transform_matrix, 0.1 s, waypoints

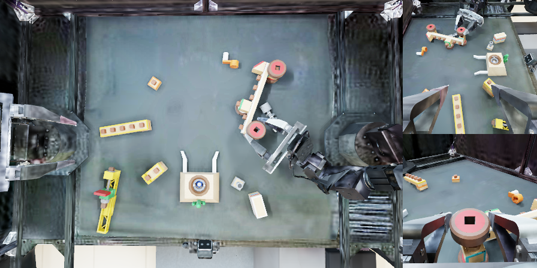R 36 -139 103, 58 77 -25, 79 -61 -3, 49. L 0 252 307, -1 -78 -62, -100 2 0, 60. Camera -1 1 700, 4 2 -100, 1 -100 -2
right matrix: 0.179 0.791 0.585 0.036 0.180 -0.610 0.771 -0.139 0.967 -0.033 -0.252 0.103; gripper: 0.049
left matrix: -0.016 -1.000 -0.014 0.000 -0.624 0.021 -0.781 0.252 0.781 -0.004 -0.624 0.307; gripper: 0.060

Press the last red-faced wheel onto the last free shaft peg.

right matrix: 0.165 0.794 0.585 0.038 0.198 -0.607 0.769 -0.143 0.966 -0.011 -0.257 0.099; gripper: 0.007
left matrix: -0.020 -1.000 -0.016 0.000 -0.617 0.025 -0.786 0.252 0.787 -0.006 -0.618 0.307
